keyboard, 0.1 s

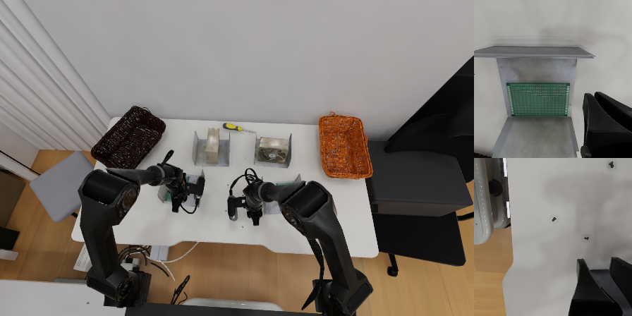R 57 960 266, 2 100 -1, -8 1 100, 30. L -208 925 304, -1 100 -1, -10 -1 -99, 5. Camera 1021, 0 89 46, 100 0 0

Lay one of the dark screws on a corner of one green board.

R> a1 f6 x1 L> a5 f9 w2 x5
